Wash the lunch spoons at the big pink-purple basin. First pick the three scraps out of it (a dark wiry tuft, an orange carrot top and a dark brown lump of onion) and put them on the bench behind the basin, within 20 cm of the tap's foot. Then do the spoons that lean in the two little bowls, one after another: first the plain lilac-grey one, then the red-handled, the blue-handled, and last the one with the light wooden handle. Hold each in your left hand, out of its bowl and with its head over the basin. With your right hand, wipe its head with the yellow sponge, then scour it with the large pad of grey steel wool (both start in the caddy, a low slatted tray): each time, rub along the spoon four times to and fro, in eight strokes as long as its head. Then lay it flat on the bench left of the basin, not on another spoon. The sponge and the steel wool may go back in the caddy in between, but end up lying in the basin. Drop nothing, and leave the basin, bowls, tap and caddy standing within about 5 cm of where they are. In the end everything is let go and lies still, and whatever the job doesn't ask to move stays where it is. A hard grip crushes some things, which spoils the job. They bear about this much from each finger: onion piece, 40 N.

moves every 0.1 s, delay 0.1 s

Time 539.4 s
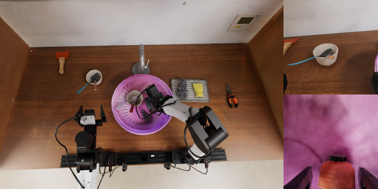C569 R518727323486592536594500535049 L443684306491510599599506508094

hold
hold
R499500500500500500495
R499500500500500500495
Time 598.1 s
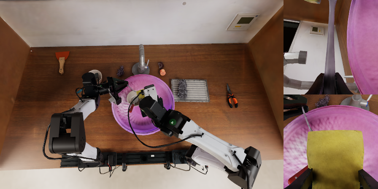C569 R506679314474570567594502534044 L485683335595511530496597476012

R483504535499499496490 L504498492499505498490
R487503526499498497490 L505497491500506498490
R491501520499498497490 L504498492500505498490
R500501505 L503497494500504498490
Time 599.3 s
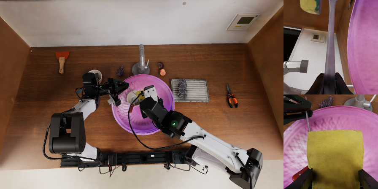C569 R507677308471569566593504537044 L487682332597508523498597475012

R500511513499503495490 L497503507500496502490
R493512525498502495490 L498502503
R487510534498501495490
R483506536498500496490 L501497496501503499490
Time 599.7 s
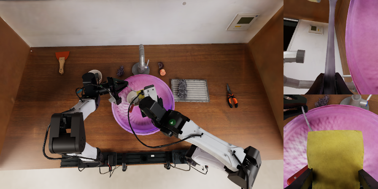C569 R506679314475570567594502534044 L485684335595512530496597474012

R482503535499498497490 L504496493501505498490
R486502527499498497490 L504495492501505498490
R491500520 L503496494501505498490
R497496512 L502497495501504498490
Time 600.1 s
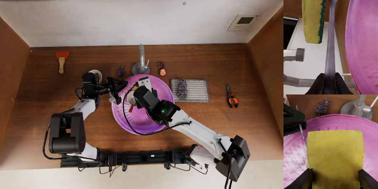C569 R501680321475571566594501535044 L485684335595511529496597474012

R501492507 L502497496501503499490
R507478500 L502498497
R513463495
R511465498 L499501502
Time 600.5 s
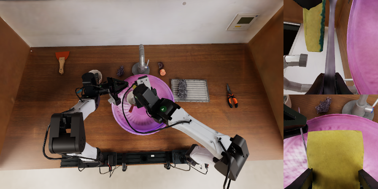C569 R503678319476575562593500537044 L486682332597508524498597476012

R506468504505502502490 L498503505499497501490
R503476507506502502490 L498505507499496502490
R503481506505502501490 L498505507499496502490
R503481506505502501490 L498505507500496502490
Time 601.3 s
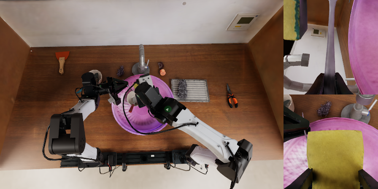C569 R503671319474572565593501536044 L486682333596509527497597476012

R503498503 L500503500
R502500502 L500504500
L500503500
L500503499
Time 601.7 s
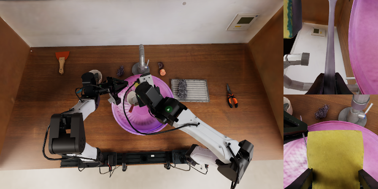C569 R504671320475571566594500535044 L486682334596509527497597476012

L500502499
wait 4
R514501503
R529501506499502500490
R531502504
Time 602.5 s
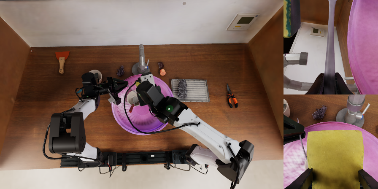C569 R508669323478570568595499532044 L486683334596509527497597476012

R532508500498499500490
R533514500496498499490
R536515501496498499490
R524513499497497499490
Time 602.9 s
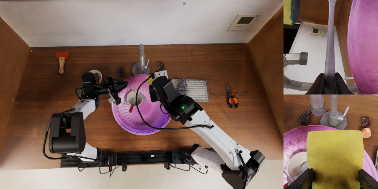C569 R522668326481569570596499527044 L486683334596509527497597476012

R523513498497496499490
R526514500496497500490
R534513502497498500490
R522512499497497500490
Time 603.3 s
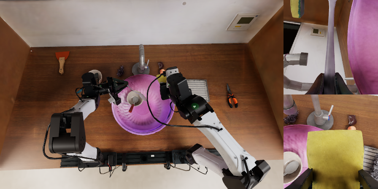C569 R536668328485569571597498522044 L486683334596509526497597476012

R521512499497495500490
R524513500496496501490
R532514502496497501490
R520513499497495501490
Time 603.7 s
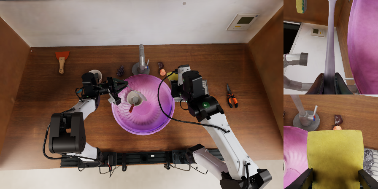C569 R547667330488569571598498519044 L486683334596509526497597476012

R519515499497495501490
R522516500497495501490
R530516503497497502490
R518515501497495502490
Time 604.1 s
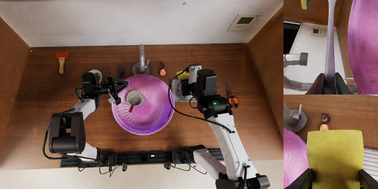C569 R560668332491570571599497515044 L486683333596509526497597476012

R515519502498495502490
R518526504497495502490
R526532505496497502490
R516529503496496503490
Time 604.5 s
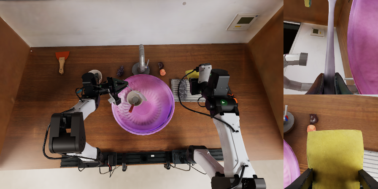C569 R570670334494569572599496513044 L486683333596509526497597476012

R511536503496495503490
R512540504497496503490
R517548504495497503490
R509542500494496504490
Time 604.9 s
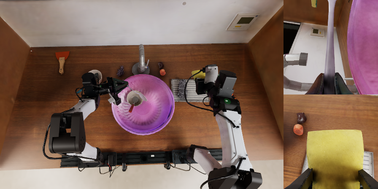C569 R579678336496569573599495511044 L486683333596509526497597476012

R506543500495496504490
R505545501497497504490
R509555500496498504490
R503549497494498505490
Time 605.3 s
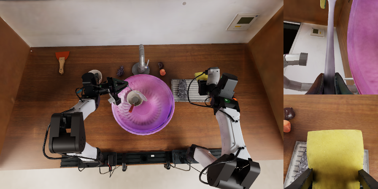C569 R585687338497568573599495509044 L486683333596509526497597476012

R503548496495498505490
R504547498497498504490
R507555497496498505490
R501549494494498505490
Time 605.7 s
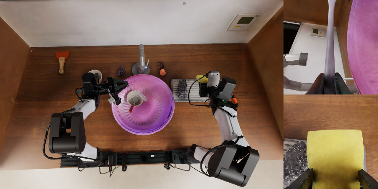C569 R590698340499568573600494506044 L486683333596509526497597476012

R501547494495498505490
R503547497497498505490
R506555496496499505490
R499547491494498506490
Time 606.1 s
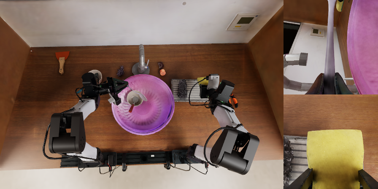C569 R596709342502568573600494503044 L486683333596509526497597476012

R494543490495497505490
R494540494497497505490
R492548492496497505490
R489552488495496506490
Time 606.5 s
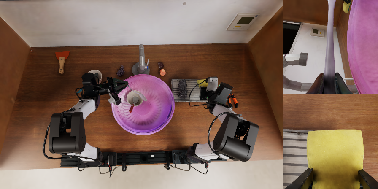C569 R598720343502569573600494502044 L486683333596509526497597476012

R487539488495496506490
R487526488495496506490
R487516490497496505490
R487514491498496504490
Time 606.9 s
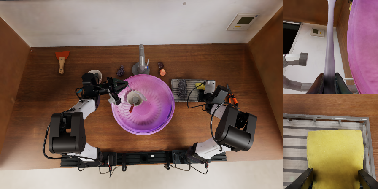C569 R598725342501570571600495503044 L486683333596509526497597476012

R488514491498497504531
R487515490497497505531
R489513491497497504518
R492507495498498503500
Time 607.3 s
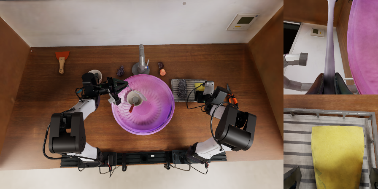C569 R596727340499571570600498504073 L486683333596509526497597476012

R495503498
R498501499
R498502499
R499502499
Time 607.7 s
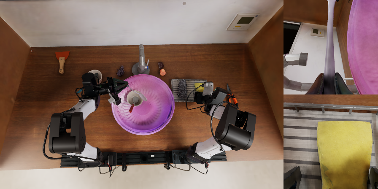C569 R595728340497571570600499506073 L486683333596509526497597476012

R499483499
R500464499
R502438504502501499514
R506418513505502496514
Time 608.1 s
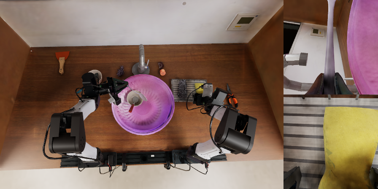C569 R593725334493578563600504505080 L486683333596509526497597476012

R509429519509502495508
R493440510507504495500
R474455494501505496500
R465463489500506496500
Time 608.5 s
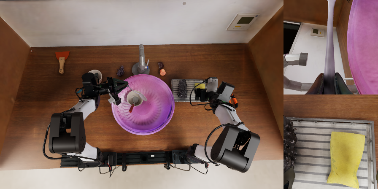C569 R588709334493578563600503507087 L486683333596509526497597476012

R471469491503508496500
R477484488501510497500
R483495485499510498500
R488495487499509498500
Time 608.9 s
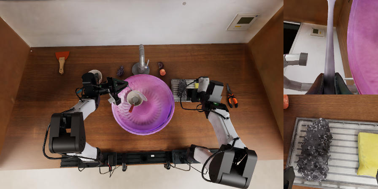C569 R574703331495578563600501507087 L486683333596509526497597476012

R491494490500509498500
R493493492501508498500
R495493493501508498500
R498493494501507498500
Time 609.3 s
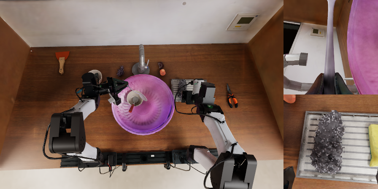C569 R570703328497579562600500504087 L486683333596509526497597476012

R499493495502506499500
R499493495502506499500
R498493495501505498500
R497492496501505498500
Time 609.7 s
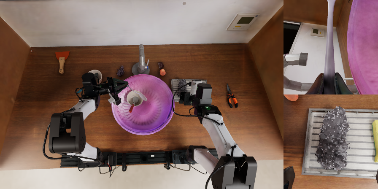C569 R567704327498579561600500503087 L486683333596509526497597476012

R500492497502505498500
R503491499503505498500
R505491500503505498500
R505492500503505498500
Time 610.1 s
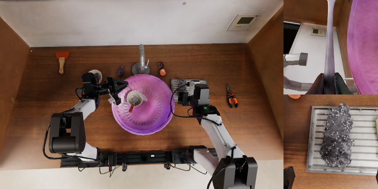C569 R566703326499580561600500502087 L486683333596509526497597476012

R505492499503504499500
R505492499503504499500
R504493500502503499500
R503497500
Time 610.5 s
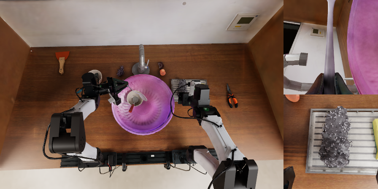C569 R567702326501578562600499500087 L486683333596509526497597476012

R502499500
hold
hold
hold
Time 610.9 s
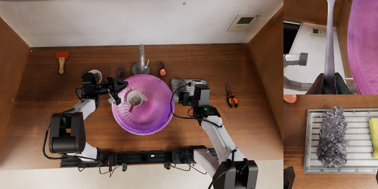C569 R567702326502578562600499498087 L486683333596509526497597476012

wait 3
R511498510503500500500
R523498519506500500500
R525499522507500500500
R517513525508498499500
R508521531512497500500
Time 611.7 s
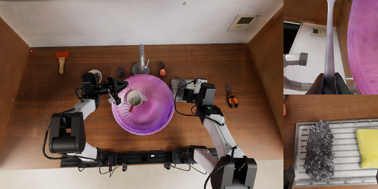C569 R575699334506570571600498493087 L486683333596509526497597476012

R504529522508497500500
R491539509503498501500
R479538505504498501500
R473540503503499501500
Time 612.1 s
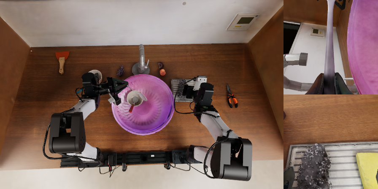C569 R573706343504558581600499496087 L486683333596509526497597476012

R482534498
R493532496497503500500
R498527498499503500500
R497530498
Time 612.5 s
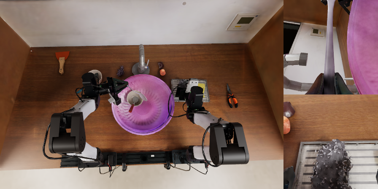C569 R568713344503556583600500496087 L486683333596509526497597476012

R498527495497502500500
R500522496497501500495
R501520496498501500495
R501520496
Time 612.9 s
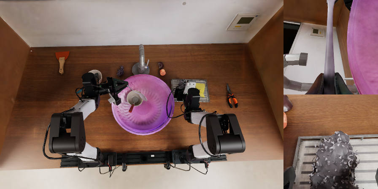C569 R567719344504556583600500496083 L486683333596509526497597476012

R501521495497501500500
R501519496497501500500
R501518496
R500518496
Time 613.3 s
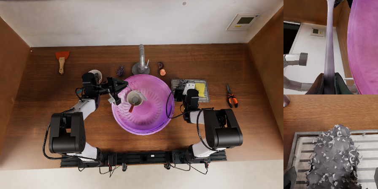C569 R567722344504556583600500495083 L486683333596509526497597476012

R500516495
R500514495
R500510496
R500509496498500500495
